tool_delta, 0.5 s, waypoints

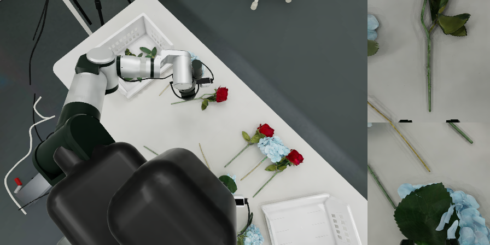R 176 924 -132, 50 84 21, 8 20 -98, 23. L 17 898 314, 10 99 2, 19 0 -98, 24. Camera 1056, 0 98 18, 100 0 0

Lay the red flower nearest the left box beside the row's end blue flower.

R444649419482494559501 L500500512500500500499
